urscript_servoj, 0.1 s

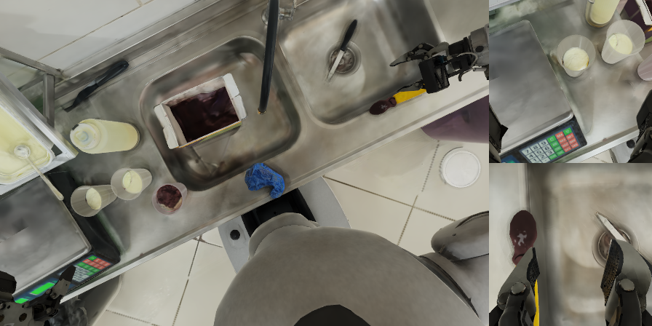R joints -102 18 59 -87 -77 -36 -53, 270 -428 206, 11 69 -71, 99 -7 9, 62. L joints 122 -64 -163 -129 -2 -40 -82, 251 452 390, 73 -30 -61, -37 -93 1, 121. Camera 290 -13 889, -7 4 -100, -44 -90 0
servoj([-1.7718, 0.3216, 1.0258, -1.5225, -1.3420, -0.6227, -0.9306]) # right
rq_move(125) # right
servoj([2.1234, -1.1108, -2.8474, -2.2451, -0.0327, -0.6922, -1.4288]) # left
rq_move(0) # left

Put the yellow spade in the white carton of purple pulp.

servoj([-1.7580, 0.3326, 0.9139, -1.4116, -1.4581, -0.5902, -1.0634]) # right
rq_move(123) # right
